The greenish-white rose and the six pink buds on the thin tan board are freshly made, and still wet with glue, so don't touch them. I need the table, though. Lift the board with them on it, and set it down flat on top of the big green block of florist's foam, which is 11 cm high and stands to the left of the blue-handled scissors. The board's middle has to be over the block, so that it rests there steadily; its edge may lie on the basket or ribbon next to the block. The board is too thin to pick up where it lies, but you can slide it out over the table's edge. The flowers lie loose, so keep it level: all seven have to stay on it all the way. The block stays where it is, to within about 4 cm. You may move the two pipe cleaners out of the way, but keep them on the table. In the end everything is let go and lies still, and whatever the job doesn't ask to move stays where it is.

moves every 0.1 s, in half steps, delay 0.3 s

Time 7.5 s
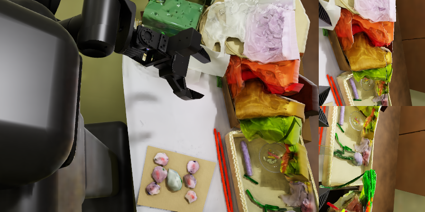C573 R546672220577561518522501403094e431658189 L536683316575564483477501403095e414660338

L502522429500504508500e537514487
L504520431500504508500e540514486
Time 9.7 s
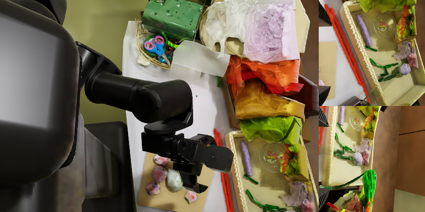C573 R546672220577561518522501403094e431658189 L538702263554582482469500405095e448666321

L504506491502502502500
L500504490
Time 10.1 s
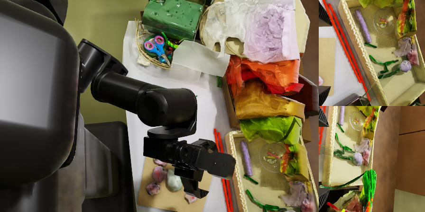C573 R546672220577561518522501403094e431658189 L538703260553583482468500405095e452666322

L500502488e525498519
L504504503
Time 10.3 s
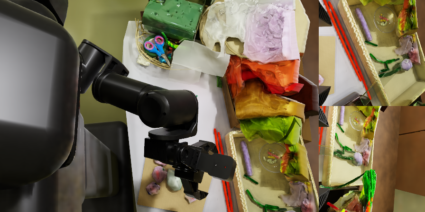C573 R546672220577561518522501403094e431658189 L539703260552583482468500405095e453666322

hold
hold
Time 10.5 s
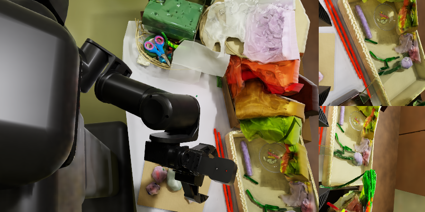C573 R546672220577561518522501403094e431658189 L539704258552584483468500405095e455665323

hold
hold
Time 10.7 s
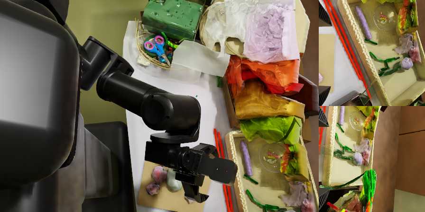C573 R546672220577561518522501403094e431658189 L539704258552584483468500405095e456665324

L506524489505502515462
L510550480509502528462
L521558478512502531466
L522560482514502531479e623454508
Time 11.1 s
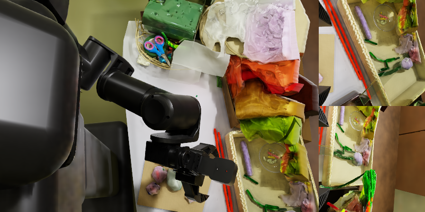C573 R546672220577561518522501403094e431658189 L539705258550585483467500405093e458665323

L522560484513502527493
L524556495514502521500
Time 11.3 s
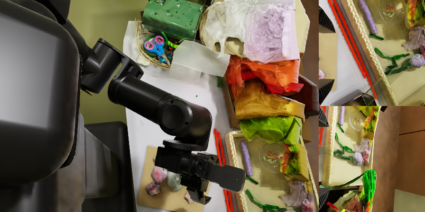C573 R546672220577561518522501403094e431658189 L539712254537592486467499406063e469662321

L512538492509502516500e573452500
L515528499507502506500
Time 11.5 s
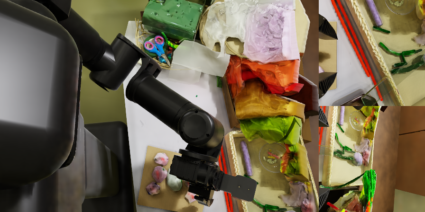C573 R546672220577561518522501403094e431658189 L542718252527596489466499406057e479657322

L510530502
L504530501
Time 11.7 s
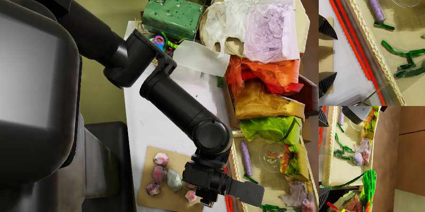C573 R546672220577561518522501403094e431658189 L542722251521597491466498406057e485654321

L503522496
L503516496
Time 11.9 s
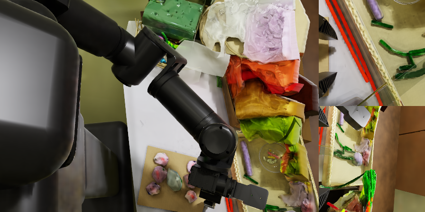C573 R546672220577561518522501403094e431658189 L543725251520598493466500406057e489651321

L503514496
L503512496
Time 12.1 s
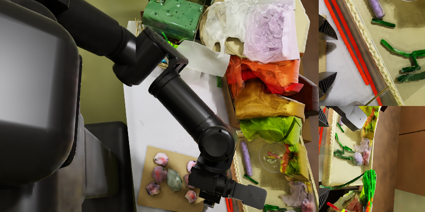C573 R546672220577561518522501403094e431658189 L544728251520598493466500406057e490650321

L500508498
L498510498e513488505
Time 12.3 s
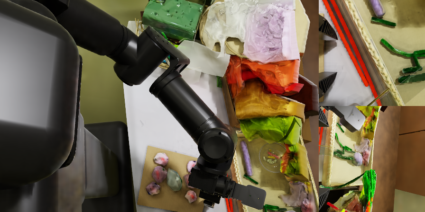C573 R546672220577561518522501403094e431658189 L544730251520598493466500406057e491649321

L500512498e516488503
L505510505
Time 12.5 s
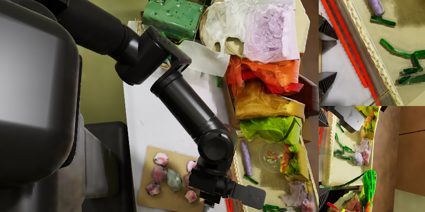C573 R546672220577561518522501403094e431658189 L544731251520598493465501406057e492649321

L501506504
L499506506
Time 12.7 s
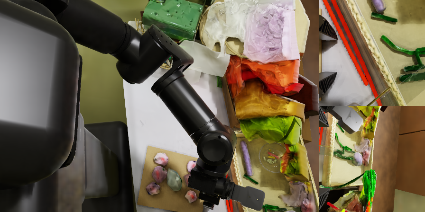C573 R546672220577561518522501403094e431658189 L544731250519598492466499406057e493648321

L499506506
L499506506
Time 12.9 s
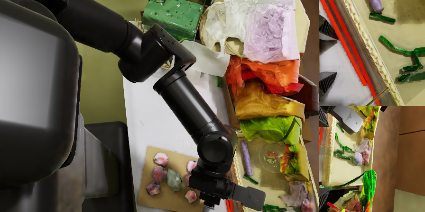C573 R546672220577561518522501403094e431658189 L544731250520598492465500406057e494647321

L499506506
L499506506
L499506506
L499506504
L499506506
L497506505
L497506505
L497506505
L497506504
L493504505
L490502508
L485502513502498502500
L482502517500494502500
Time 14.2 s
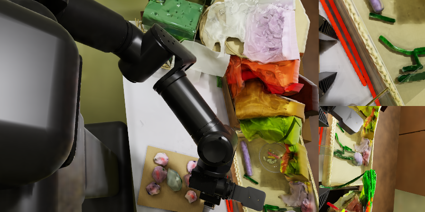C573 R546672220577561518522501403094e431658189 L544731250520598492465500406057e494647322

L480502520500492502500
L477502524500490502500e489508536
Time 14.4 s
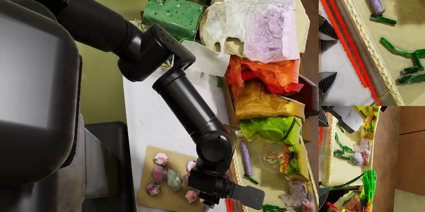C573 R546672220577561518522501403094e431658189 L544731251520598493466500406057e493648323

L475502523500490502500e490506539
L476502526500492500500
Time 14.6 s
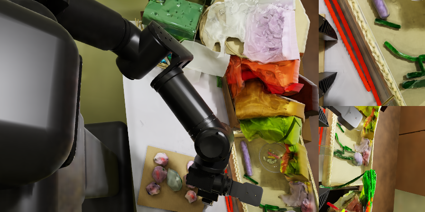C573 R546672220577561518522501403094e431658189 L543731253520598494468500405057e492649325

L475502523500492500500
L473504521500492500500
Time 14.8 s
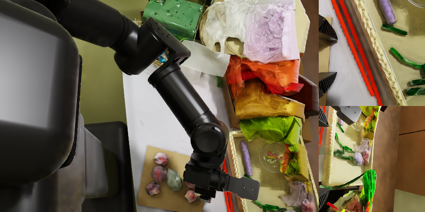C573 R546672220577561518522501403094e431658189 L540731256520598495473500404057e490650329

L471502521500490502500
L471502521500490502500
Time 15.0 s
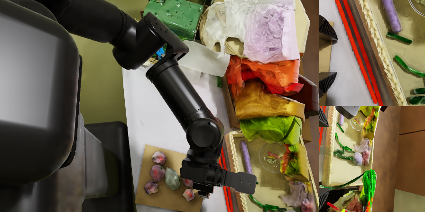C573 R546672220577561518522501403094e431658189 L539731259521598495476500403057e489651332

L471502521500490502500e485504532
L471504521498490502500e485502532
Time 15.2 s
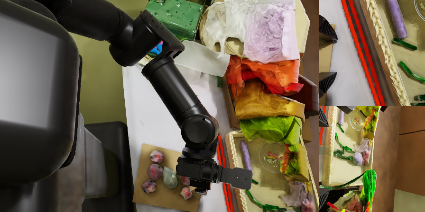C573 R546672220577561518522501403094e431658189 L537731261521598496479501402057e487652334

L471502521500492500500
L471502523500492500500
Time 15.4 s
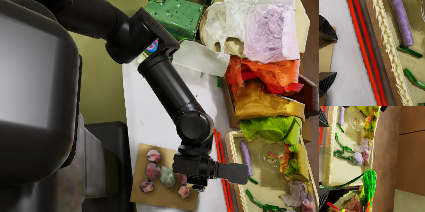C573 R546672220577561518522501403094e431658189 L534731264521598497484500401057e484653338

L468502518500492502500
L469502520500490502500
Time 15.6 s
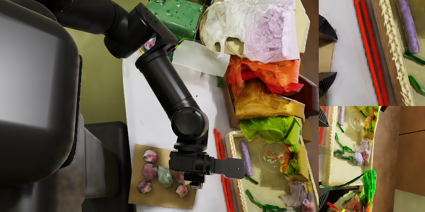C573 R546672220577561518522501403094e431658189 L533731266521598497487500401057e483653340

L468502518500490502500
L468504518500490502500e483502525
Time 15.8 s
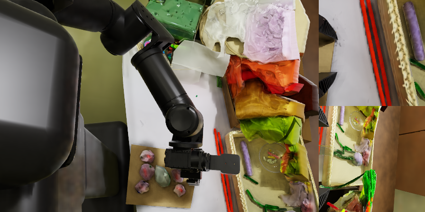C573 R546672220577561518522501403094e431658189 L530731269522598498491500400057e480654343

L471504514500492502500e487500524
L473502515500494502500
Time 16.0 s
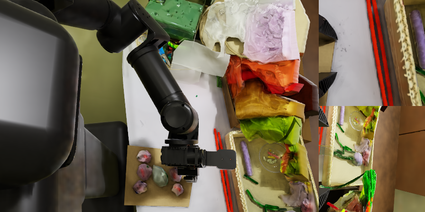C573 R546672220577561518522501403094e431658189 L528731270522598499494500400057e479655345

L488490508
L504480501
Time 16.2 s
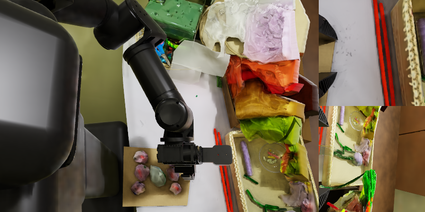C573 R546672220577561518522501403094e431658189 L526731272522598500498500400057e476655347

L509444496491498496500
L507414495483496493500
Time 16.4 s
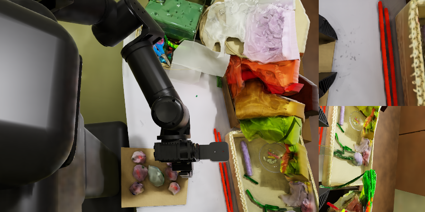C573 R546672220577561518522501403094e431658189 L524731274521598500500500400057e476655349

L489416502477494491500
L476432505473492491500
